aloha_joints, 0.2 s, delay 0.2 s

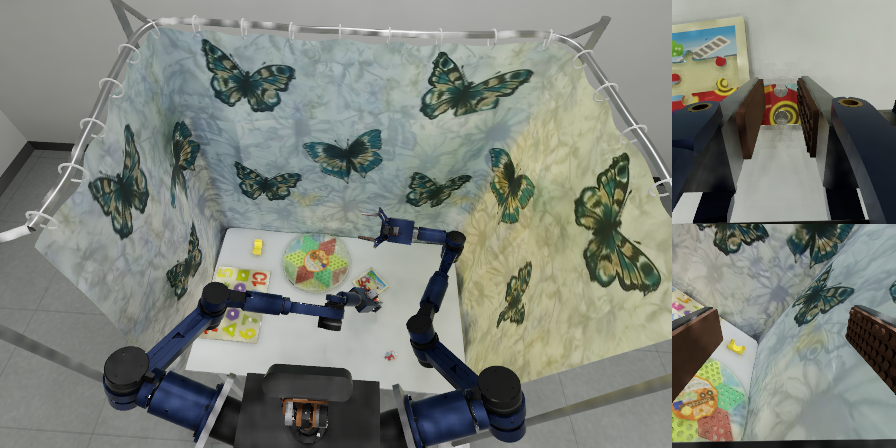R joints 159 -114 -57 24 108 -143, 586 -105 325, 11 99 -1, 75 -7 66, 75. L joints 10 105 -56 -53 41 -49, 436 -193 37, 35 -48 -81, -81 -58 -1, 22. Camera -146 -44 1390, 57 2 -82, 6 -100 2
[0.182, 1.832, -0.986, -0.923, 0.716, -0.847, 0.29, 2.775, -1.991, -1.000, 0.418, 1.885, -2.493, 0.99]

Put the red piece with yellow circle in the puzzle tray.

[0.171, 1.860, -0.903, -0.968, 0.700, -0.815, 0.25, 2.774, -1.997, -1.003, 0.418, 1.885, -2.491, 1.00]
